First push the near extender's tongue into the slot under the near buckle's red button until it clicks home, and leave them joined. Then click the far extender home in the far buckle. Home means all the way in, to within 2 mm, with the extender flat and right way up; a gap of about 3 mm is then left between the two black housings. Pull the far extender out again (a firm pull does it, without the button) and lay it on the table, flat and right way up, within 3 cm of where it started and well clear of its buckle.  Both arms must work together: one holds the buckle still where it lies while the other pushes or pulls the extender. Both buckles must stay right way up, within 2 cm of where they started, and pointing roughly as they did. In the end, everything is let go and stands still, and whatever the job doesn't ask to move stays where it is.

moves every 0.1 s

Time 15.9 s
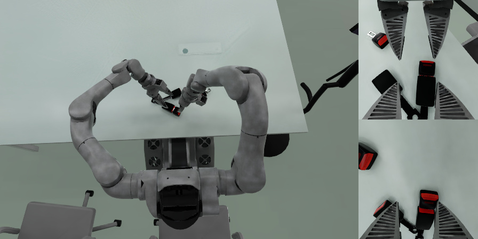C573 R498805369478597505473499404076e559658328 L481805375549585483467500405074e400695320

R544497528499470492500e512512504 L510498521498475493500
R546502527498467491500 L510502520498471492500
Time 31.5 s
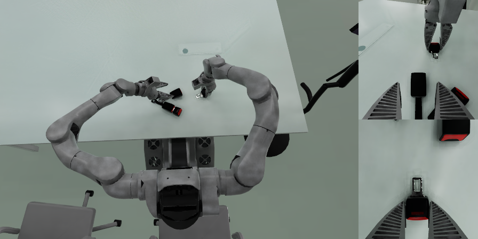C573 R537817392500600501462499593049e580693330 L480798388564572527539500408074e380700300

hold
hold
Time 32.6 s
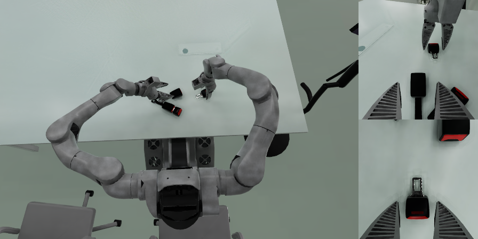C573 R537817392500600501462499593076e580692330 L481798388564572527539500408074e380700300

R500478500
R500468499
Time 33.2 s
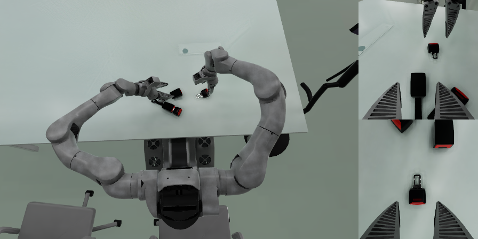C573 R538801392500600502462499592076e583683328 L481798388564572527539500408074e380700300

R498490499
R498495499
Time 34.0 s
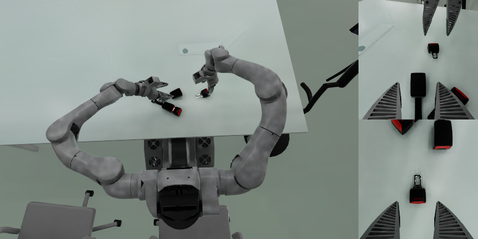C573 R537799392500600501462499593076e583682328 L481798388564572527539500408074e380700300

hold
hold
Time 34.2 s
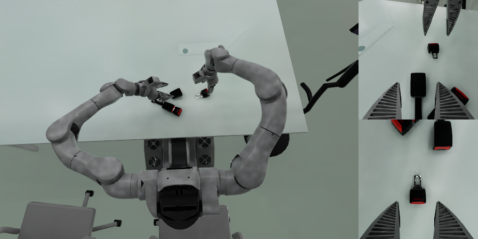C573 R537799392500600501462499593076e583682328 L481798388564572527539500408074e380700300

hold
hold
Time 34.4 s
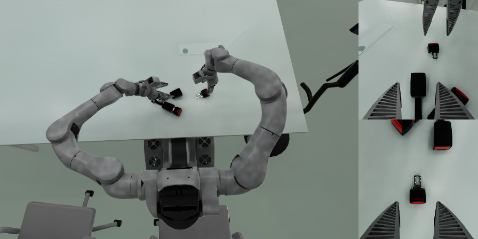C573 R537799392500600501462499593076e583682328 L481798388564572527539500408074e380700300

hold
hold
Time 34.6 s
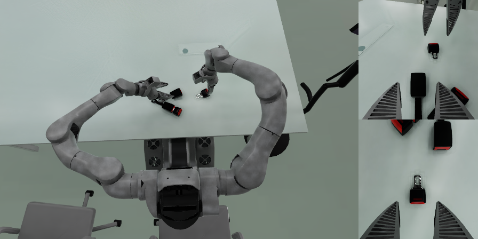C573 R537799392500600501462499593076e583682328 L481798388564572527539500408074e380700300

hold
hold
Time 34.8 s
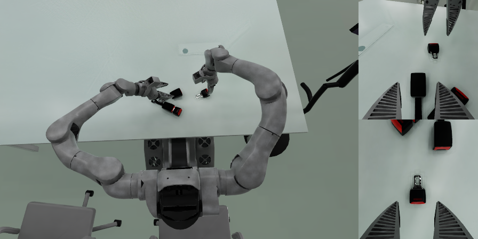C573 R537799392500600501462499593076e583682328 L481798388564572527539500408074e380700300

hold
hold
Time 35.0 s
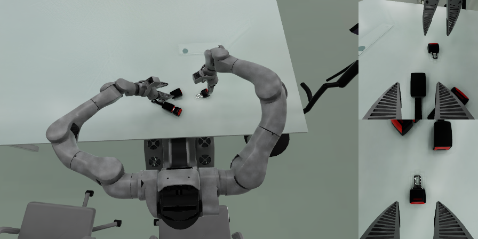C573 R537799392500600501462499593076e583682328 L481798388564572527539500408074e380700300

hold
hold
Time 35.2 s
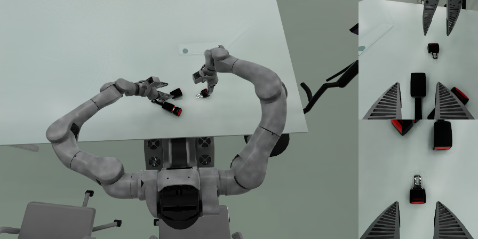C573 R537799392500600501462499593076e583682328 L481798388564572527539500408074e380700300

done
